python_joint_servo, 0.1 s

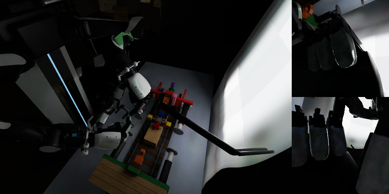R joints -46 -37 45 9 28 27, 370 -76 221, 5 94 35, -88 -12 46, 53, tips 38 107 70, 39 29 76, 23 74 8, 39 72 -5, 53 72 -17. L joints -10 -88 52 41 77 -35, 387 -63 252, -6 -82 -57, 91 19 -37, 47, tips 28 -109 74, 30 -36 77, 20 -74 9, 32 -73 -5, 47 -73 -20. Camera 619 -317 679, -32 60 -73, 88 47 0
right.servo_j([-0.801, -0.650, 0.777, 0.153, 0.485, 0.471])
right.gripper.move(0.053)
right.move_thumb(0.038, 0.107, 0.070)
right.move_index(0.039, 0.029, 0.076)
right.move_middle(0.023, 0.074, 0.008)
right.move_ring(0.039, 0.072, -0.005)
right.move_little(0.053, 0.072, -0.017)
left.servo_j([-0.179, -1.531, 0.909, 0.719, 1.353, -0.605])
left.gripper.move(0.047)
left.move_thumb(0.028, -0.109, 0.074)
left.move_index(0.030, -0.036, 0.077)
left.move_middle(0.020, -0.074, 0.009)
left.move_ring(0.032, -0.073, -0.005)
left.move_little(0.047, -0.073, -0.020)

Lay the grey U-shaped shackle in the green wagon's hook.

right.servo_j([-0.805, -0.653, 0.779, 0.157, 0.490, 0.470])
right.gripper.move(0.060)
left.servo_j([-0.184, -1.531, 0.914, 0.719, 1.351, -0.605])
left.gripper.move(0.000)
